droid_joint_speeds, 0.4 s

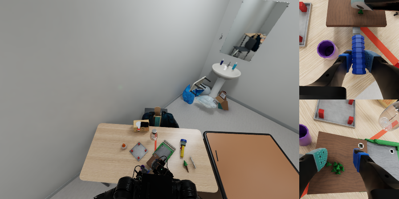R joints -3 28 -46 103 -5 0 -14, 231 -8 105, 63 47 -62, 74 -62 28, 43. L joints 19 -47 46 110 -20 17 12, 149 61 79, 51 -44 -74, -65 -76 1, 20. Camera -75 47 1195, 70 1 -72, 4 -100 2

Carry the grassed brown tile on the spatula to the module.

[0.01, -0.01, 0.00, -0.07, 0.00, 0.00, 0.06, 0.12, -0.04, 0.05, 0.01, -0.06, 0.03, 0.00, 0.00, 1.00]
